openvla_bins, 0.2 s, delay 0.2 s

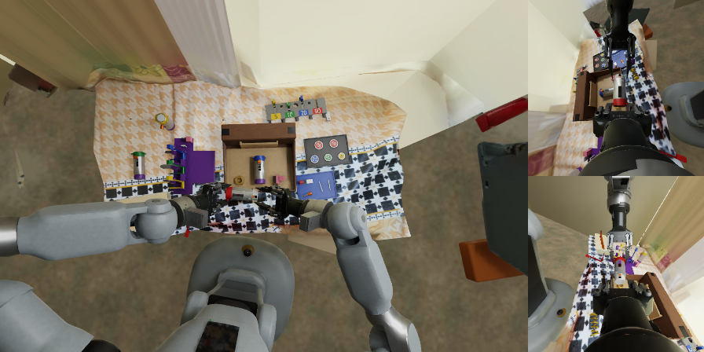R -21 63 925, -79 -19 59, 7 -97 -23, 45. L -110 52 937, 49 -18 85, -7 97 24, 46. Camera 1082, 0 -11 -99

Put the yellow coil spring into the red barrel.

149 137 151 112 150 115 103 128 128 128 128 128 128 0
